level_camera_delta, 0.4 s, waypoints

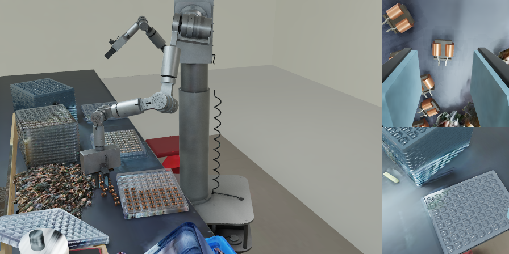R -478 481 2572, -72 69 6, 6 -3 100, 82. L -359 826 1598, 0 100 0, -84 0 -54, 31. Base. Camera 885, 0 34 94, 100 0 0

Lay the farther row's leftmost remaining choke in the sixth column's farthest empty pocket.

R500500500500500500500 L505510499500500499499 B500500500
